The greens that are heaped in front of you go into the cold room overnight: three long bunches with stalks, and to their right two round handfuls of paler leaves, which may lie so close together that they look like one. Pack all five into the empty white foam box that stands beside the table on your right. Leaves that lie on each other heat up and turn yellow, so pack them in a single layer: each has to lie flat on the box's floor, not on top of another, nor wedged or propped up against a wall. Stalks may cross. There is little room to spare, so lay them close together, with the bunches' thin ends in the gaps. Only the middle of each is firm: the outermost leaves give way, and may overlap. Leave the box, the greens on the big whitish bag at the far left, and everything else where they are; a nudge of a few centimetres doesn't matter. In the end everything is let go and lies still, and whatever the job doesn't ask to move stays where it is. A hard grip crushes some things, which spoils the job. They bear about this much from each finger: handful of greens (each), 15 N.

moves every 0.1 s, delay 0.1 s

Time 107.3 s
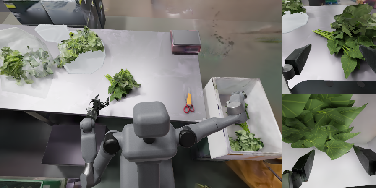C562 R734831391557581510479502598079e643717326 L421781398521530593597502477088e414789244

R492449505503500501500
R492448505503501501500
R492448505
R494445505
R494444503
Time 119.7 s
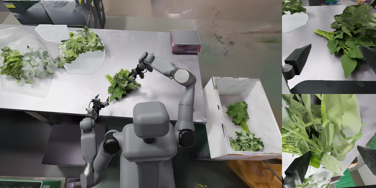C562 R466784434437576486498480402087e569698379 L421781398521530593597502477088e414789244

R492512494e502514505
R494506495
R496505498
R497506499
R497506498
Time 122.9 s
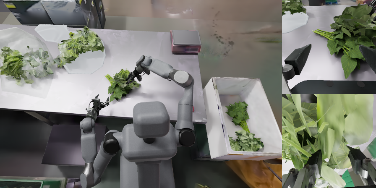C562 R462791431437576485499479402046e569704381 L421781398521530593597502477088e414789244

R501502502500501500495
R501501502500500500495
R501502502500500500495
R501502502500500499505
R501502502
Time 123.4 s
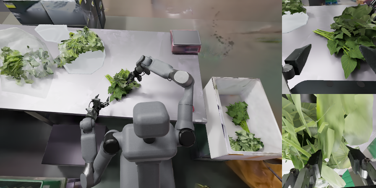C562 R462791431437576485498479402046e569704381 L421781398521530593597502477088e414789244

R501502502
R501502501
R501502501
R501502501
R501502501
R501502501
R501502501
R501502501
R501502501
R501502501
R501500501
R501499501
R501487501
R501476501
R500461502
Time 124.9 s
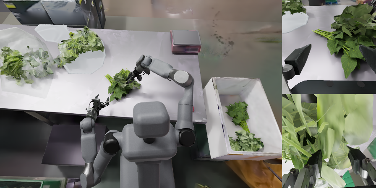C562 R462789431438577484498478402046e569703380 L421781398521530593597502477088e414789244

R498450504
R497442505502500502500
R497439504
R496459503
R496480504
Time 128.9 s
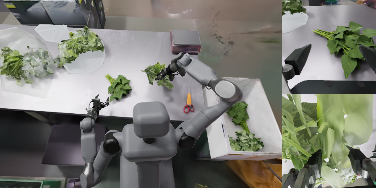C562 R528759423443582512460485410046e611670337 L421781398521530593597502477088e414789244

R540498497500507498500e509492475
R526499498500505499500e500489482
R528499498501505498500
R533499497501505498500
R539498497500506498500
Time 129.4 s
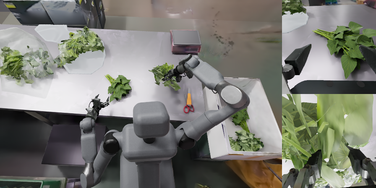C562 R542758421446583517452487413046e615667328 L421781398521530593597502477088e414789244

R527499497500505499500e498491484
R527499498500505499500e495489484
R535500497500506497500
R541499497500507498500
R527499498500504499500
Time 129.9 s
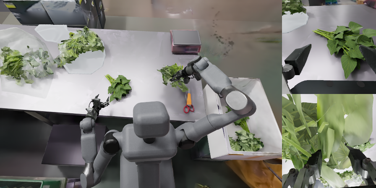C562 R558757419450584522444488418047e617665319 L421781398521530593597502477088e414789244

R527499498500505499500e495492487
R533498497500506498500e493489484
R542499496500507497500
R529499498500505498500
R528498499500505499500e497495490
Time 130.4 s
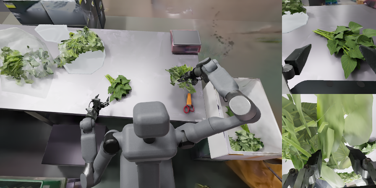C562 R574756417454585527436490424047e618664310 L421781398521530593597502477088e414789244

R534498497500506498500e495493488
R542499497500507497500
R528499498500505498500
R528499499500505499500
R534499497500506499500
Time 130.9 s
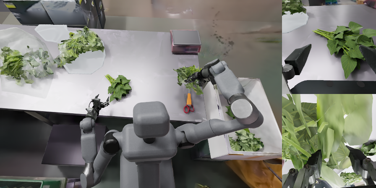C562 R586755415458585530430491429047e617662305 L421781398521530593597502477088e414789244

R542499497500507498500e495495491
R528499498500505499500e492493496
R530500498499505498500
R535500496499506498500
R542499497500507497500
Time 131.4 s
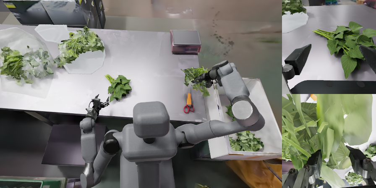C562 R601754413462586533424491435047e617661302 L421781398521530593597502477088e414789244

R528499498500505498500
R528500498500505499500
R535500496500506499500
R542501496499507498500
R529500497499505498500e497498501
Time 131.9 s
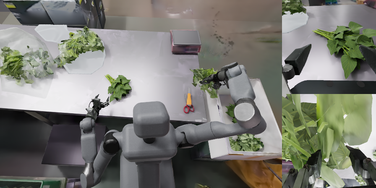C562 R619754410467587537418493443047e618662300 L421781398521530593597502477088e414789244

R529500498500505498500e497498501
R535501496499506498500
R542502495499507498500
R529502497500505498500
R529502496499505498500
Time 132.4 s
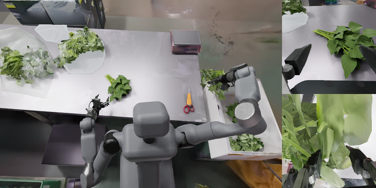C562 R633754409473588539413495451047e618663300 L421781398521530593597502477088e414789244

R534500496499506498500
R542501496499507498500
R529503496499505499500
R530503496499505498500
R535503495499506498500
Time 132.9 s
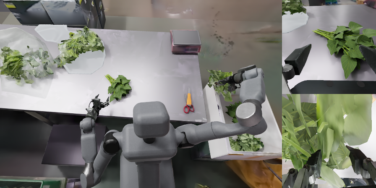C562 R646753407477588541410496457047e620664300 L421781398521530593597502477088e414789244

R542503494499507498500
R529502495499505498500e500501508
R529503496499505498500e499500509
R535503495498506498500
R543504494498507498500
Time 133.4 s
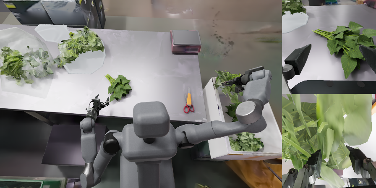C562 R660754405482589542406497465047e621666303 L421781398521530593597502477088e414789244

R530503496499505498500
R528509496499506498500
R531515496499507498500
R537520494498509497500
R525513495498506498500
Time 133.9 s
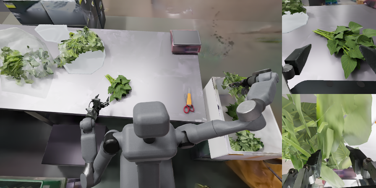C562 R678759403490590542403500477047e626671306 L421781398521530593597502477088e414789244

R517519497
R516529498
R516537497
R511525497
R507525498
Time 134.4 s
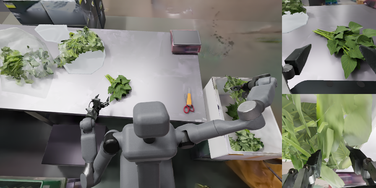C562 R683770403490590542402500479047e630676308 L421781398521530593597502477088e414789244

R505530500
R501539499e506511509
R500527498e503506508
R502527496
R504533498
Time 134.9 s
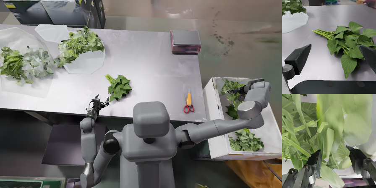C562 R685784403491590543402501479047e634682311 L421781398521530593597502477088e414789244

R500540499
R500528498
R500526499
R502531501
R501539499
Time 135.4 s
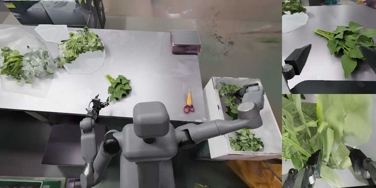C562 R685800404491590542402500479047e637689312 L421781398521530593597502477088e414789244

R502527498
R502526499e503512508
R503530501e504516510
R502534498
R502535498
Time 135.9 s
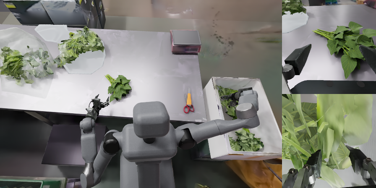C562 R684815404491590542402500479047e641698315 L421781398521530593597502477088e414789244

R503536501
R502529500
R502526499
R503523501
R502522500
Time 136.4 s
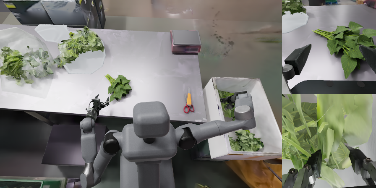C562 R685829405491590542402500479047e644708316 L421781398521530593597502477088e414789244

R502514499
R503511499
R503511500e499505507
R502512499e499505508
R503509498
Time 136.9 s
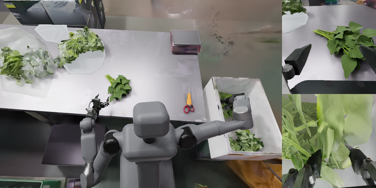C562 R684835406491590542402500479047e645713318 L421781398521530593597502477088e414789244

R503506499
R502506500
R502507500
R502507499
R503507499
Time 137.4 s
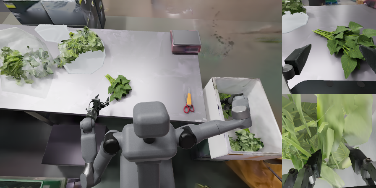C562 R684838407491590542402500479047e644714320 L421781398521530593597502477088e414789244

R502506499
R502503498
R502501499
R502501499
R502501499
R502501499
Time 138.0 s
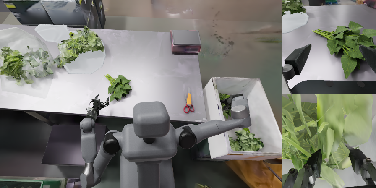C562 R685840406491590542402500479047e644715320 L421781398521530593597502477088e414789244

hold
hold
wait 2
R500500500500500500522
R500500500500500500522
R500500500500500500516
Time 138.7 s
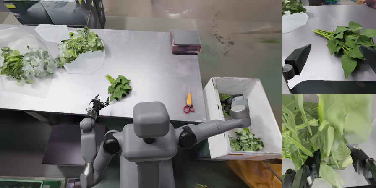C562 R685840406491590542402500479057e644715321 L421781398521530593597502477088e414789244

R500501499500500500506
hold
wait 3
R500486499
R500472499
R499455503501500501519
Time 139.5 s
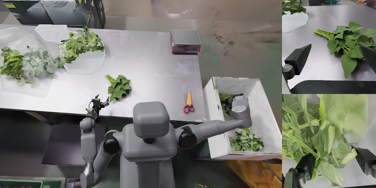C562 R685837405492591541402500479068e644713319 L421781398521530593597502477088e414789244

R499447502501500500519
R501441500501500499514
R501440496501500500505
R502440495
R502440495e481458498
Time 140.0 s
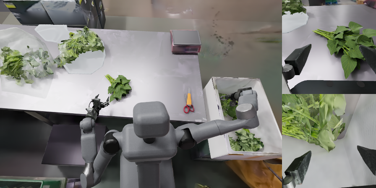C562 R685807405491590542402500479087e639694315 L421781398521530593597502477088e414789244

R502440495496500498500e477460506
R504441493491500496500
R503440497489500496500
R503440498487499495500
R504440499486499494500
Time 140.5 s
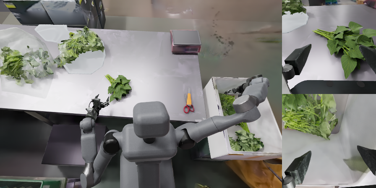C562 R684781401492595529402499479087e629679320 L421781398521530593597502477088e414789244

R504441500485500494500
R504465502491500496500e480495529
R504488504498500497500
R503502498
hold
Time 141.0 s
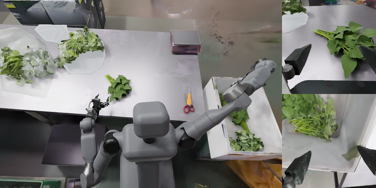C562 R685763401497599514402500479087e620674332 L421781398521530593597502477088e414789244

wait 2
L500501500e500499499
L498503501500501502500e494496500
L495505503499503505500e485490501
L492508505498506507500e476485503
L489509506498507509500e470479505
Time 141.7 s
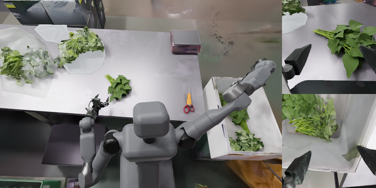C562 R685763401498599514402500479087e620674332 L420782399524531592596506473088e409786245

L484511507497508511500e465474507
L484512508496510513500e460468511
L481511510495511514500e457463516
L482511511495513515500e456458521
L481509513495515517500e457453526
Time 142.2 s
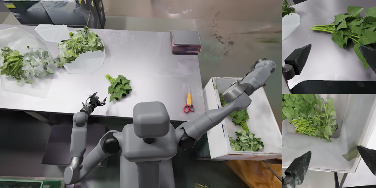C562 R685763401498599514402500479087e620674332 L414787404534543584584527452088e389768253

L481509514494517518500e458449533
L482507517494518519500e462446540
L483506519493519520500e467444546
L486504520492520521500e473443552
L489501522493521521500e480444557
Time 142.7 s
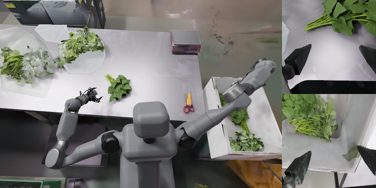C562 R685763401498599514402500479087e620674332 L409790412542562566552543427088e372744272

L493499523492522520500e488445561
L496499525491522520500e495448566
L500497527492522521500e503451568
L504497527492522521500e511456568
L509496528492522520500e518461568
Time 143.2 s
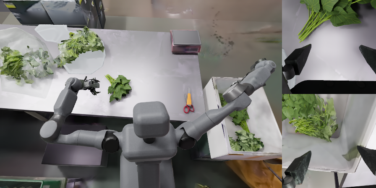C562 R685763401498599514402500479087e620674332 L410789423536585539499542409088e370717305

L512495528492522519500e525467567
L515494528492521518500e530472563
L518494527493520517500e533478558
L521495526494519515500e535483553
L522495524495517514500e536487547
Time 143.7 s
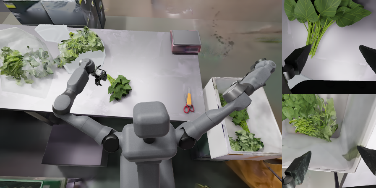C562 R685763401498599514402500479087e620674332 L419787436516597516452522415088e385702336

L521496521495515513500e535490541
L522496519496514511500e533493535
L520497516497512510500e529496528
L516497513498509508500e524498521
L512498509498506505500e518499515
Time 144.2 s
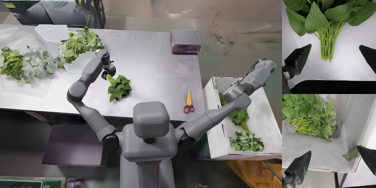C562 R685763401498599514402500479087e620674332 L430785444498600507429503430088e402697354

L506499506499503503500e510500509
L503500503e504500503
hold
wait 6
L498511503
L496523505
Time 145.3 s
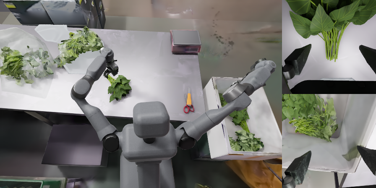C562 R685763401498599514402500479087e620674332 L433785446494600507426500433088e407697358

L494534505499501500500
L494536506e507508509
L495524504e508501506
L494519501
L496520503
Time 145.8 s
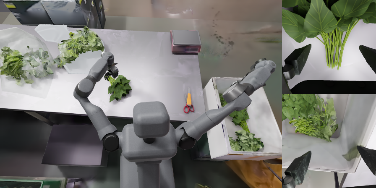C562 R685763401498599514402500479087e620674332 L430799450494600507425501434088e409702362

L498517501
L498514500
L498513501
L499515500
L499509499
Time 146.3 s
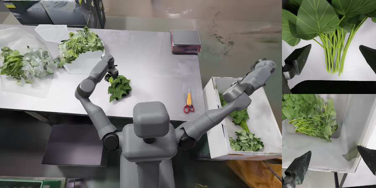C562 R685763401498599514402500479087e620674332 L430807450494600507425500434088e409704363

L499506500
L499506500
L499509500
L499509500
L499508500
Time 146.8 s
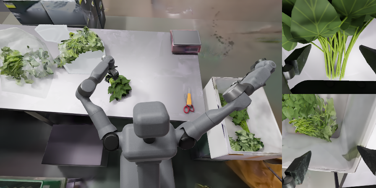C562 R685763401498599514402500479087e620674332 L430810451494600507425500434088e410706364

L499507500
L499504500
L499502499
hold
hold
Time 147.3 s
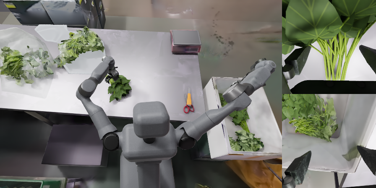C562 R685763401498599514402500479087e620674332 L430812451494600506425500434088e410707364

L499500500500500500495
L499500500500500500495
L499500499500500500489
L500500499500500500489
L500500500500500500489
L500499501500500500489
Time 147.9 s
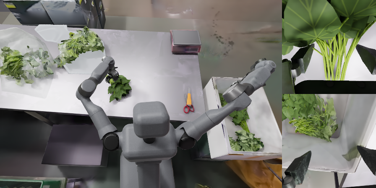C562 R685763401498599514402500479087e620674332 L429813450494600506425500434076e410707364

L500499501500500500489
L501500500500501500489
L501500500500501500489
L501500500500500500489
L500500500500500500489
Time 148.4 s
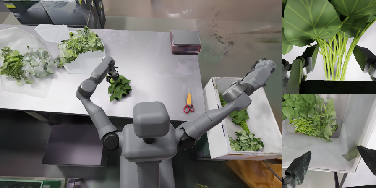C562 R685763401498599514402500479087e620674332 L429812451494600507425500434059e410707364

L500500500500500500489
L500500500500500500489
L500500500500500500489
L500500500500500500495
L500500500500500500495
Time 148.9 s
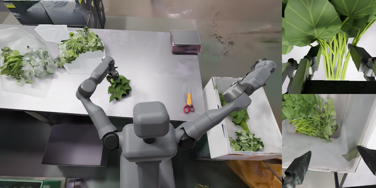C562 R685763401498599514402500479087e620674332 L429812451494600507425500434050e410707364

L500500500500500500495
L500500500500500500505
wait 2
L500498500
L500497500
L501484500
L501472500
L500459503506500504500
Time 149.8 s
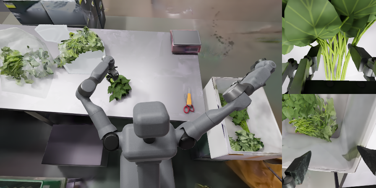C562 R685763401498599514402500479087e620674332 L429809450494600506425499434050e410705363

L499453503512500509500
L503450500513501512500
L504452497512501512500
L503472497507501507500
L501492497
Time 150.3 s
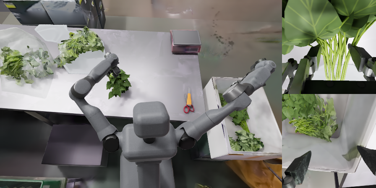C562 R685763401498599514402500479087e620674332 L429786452478594525425500434050e407691355

L498502498
L498501500
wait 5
L511498498500508500500
L523496495500516500500
L533494492500519500500
